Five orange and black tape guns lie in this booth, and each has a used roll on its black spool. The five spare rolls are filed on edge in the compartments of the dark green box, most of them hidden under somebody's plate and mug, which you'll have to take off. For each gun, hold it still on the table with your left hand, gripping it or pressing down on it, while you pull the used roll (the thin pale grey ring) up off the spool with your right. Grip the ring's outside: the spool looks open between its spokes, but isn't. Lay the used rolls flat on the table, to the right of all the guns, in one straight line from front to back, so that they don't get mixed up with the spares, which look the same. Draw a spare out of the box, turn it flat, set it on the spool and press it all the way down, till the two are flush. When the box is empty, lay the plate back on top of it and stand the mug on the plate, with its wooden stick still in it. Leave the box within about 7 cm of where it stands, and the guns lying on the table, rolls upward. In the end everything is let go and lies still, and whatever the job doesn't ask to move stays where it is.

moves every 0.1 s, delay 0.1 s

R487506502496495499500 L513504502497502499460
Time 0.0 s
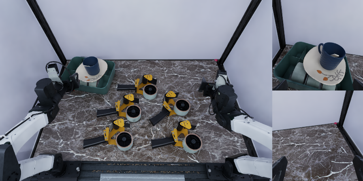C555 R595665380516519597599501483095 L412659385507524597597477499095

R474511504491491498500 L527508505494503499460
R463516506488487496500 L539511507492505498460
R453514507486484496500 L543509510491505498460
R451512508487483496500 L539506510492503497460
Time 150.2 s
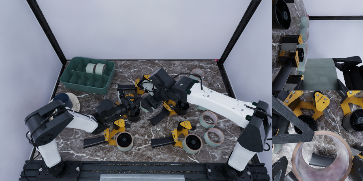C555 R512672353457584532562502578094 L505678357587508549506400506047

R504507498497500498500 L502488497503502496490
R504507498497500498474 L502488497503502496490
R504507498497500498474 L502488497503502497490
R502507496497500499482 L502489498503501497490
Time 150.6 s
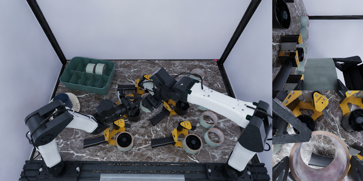C555 R512672353456584531562503579080 L505678356587507548505400505047

R506508500498502497495 L501490498503501497490
R509508504500503496500
R510508504500503495500
R509508504500503496500
R510508503500503495500
R510508504500503495500
R510508503500503495500
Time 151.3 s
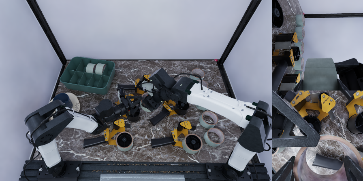C555 R510672352453584529560506580068 L505675356588503547502400503047

R510508503500503495500
R510508503500503495500
R510507503500503495500
R510507503500503495500
R510507503500503495500
R505504501501503494526
R501500500502502493526
R505486502502503493518
R511473509502505493500
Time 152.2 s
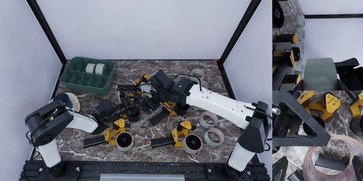C555 R509671349453584528558506581093 L505675356588503548502400503047

R513461509503505494500
R515454507502504495500 L500505501
R514467506502504496500 L500514501496500504490
R512480506502503496500 L501522501494500506490
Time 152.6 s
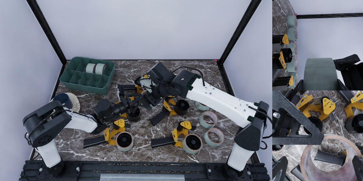C555 R510662350456585528559504581093 L505669356588495547496400497047

R509491506502503497500 L500526502493500507490
R507492507503503498500 L500526502494499507490
R506489508504503499500 L499523503494499507490
R503487508504502501500 L499521503495499506490
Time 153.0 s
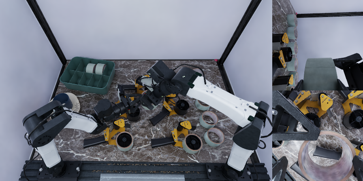C555 R513661351461587528561502579094 L506669355589497546497400498047

R496486503503500503500 L499519503495499505490
R492487499502498504500 L498515503497498504490
R492495497501498503500 L498511503498498503490
R494503496500498502500 L498506503
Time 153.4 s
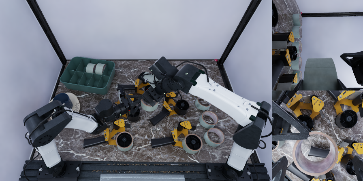C555 R514658354462587533564499577094 L506673355589502546501400502047

R495508496499498502500 L498502503
R495511496 L498501502
R495513496499498502500 L498500502
R494508496500498503500
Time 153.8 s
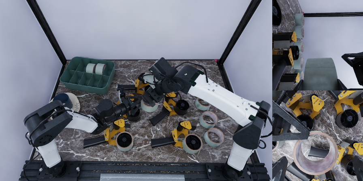C555 R514661354463587532563499577094 L506674355589503546502400503047

R494502496501498503500
R494498496501498504500
R494497496501498504500
R495497496501498503500
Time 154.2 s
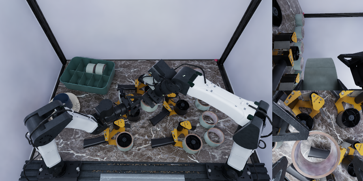C555 R514663354463587532563499577094 L506674355588503547502400503047

R495497495500498503500
R496497495500498503500
R496495495500498503500
R497495496
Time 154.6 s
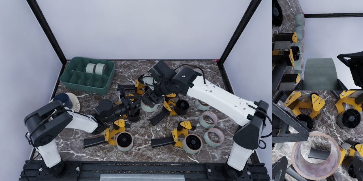C555 R514663354462587532563499577094 L506675355588504547503400503047

R498495497
R499496498
hold
hold
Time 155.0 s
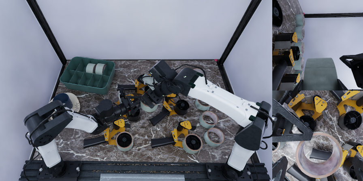C555 R513662353460586532562500578094 L506675355588504547503400503047

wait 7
R502505500499500501500
R504509501498500502500
R503517501498500502500
R502519503
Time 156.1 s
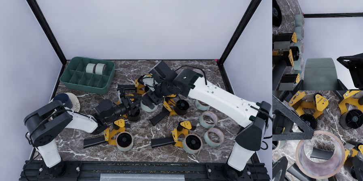C555 R513664352460587530562502579094 L506674355588503547502400502047

R500516506500501503500
R500509508501502503500
R500507508502502503500 L501498500
R501509507 L501497500
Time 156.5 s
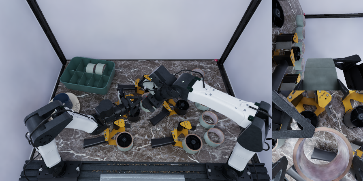C555 R513668351459587529561503579094 L505675355588504548503400503047

R501511506 L502496500
R501513506 L501496500
R501515506 L501495500
R501516506 L501494500
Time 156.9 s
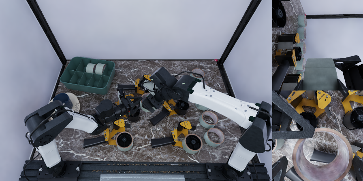C555 R513670351458585530561502579094 L505676356588506548504400504047

R501515505 L501492500502501497490
R502513505 L501491500502501497490
R502512504 L502490499502501497490
R502511504 L502489498502501497490
